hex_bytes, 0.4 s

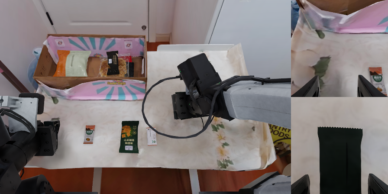R 125 545 298, -6 90 43, 99 1 12, 66. L -244 469 206, 0 67 74, 100 0 1, 44. Camera 570, 0 86 52, 100 0 0

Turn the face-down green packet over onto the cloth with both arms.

80F7FD7F47EF8047FE5198008008008008008008BB
